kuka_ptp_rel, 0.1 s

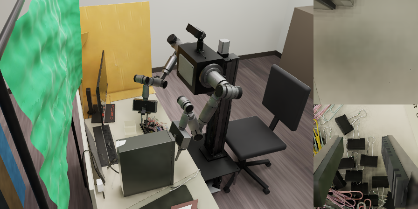R joints 138 -114 -109 -69 10 103 -25, 393 31 79, 17 30 -94, 86 -52 -1, 27. L joints -107 -100 102 -141 18 143 1, 335 401 129, 27 1 -96, 2 -100 -1, 92. Camera 822 1475 1274, -28 -78 -56, -94 34 0

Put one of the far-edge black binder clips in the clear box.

R: PTP_REL {A1 -0.80, A2 0.41, A3 -0.35, A4 0.63, A5 0.21, A6 -1.33, A7 -0.52}
R: GRIP(26.2)
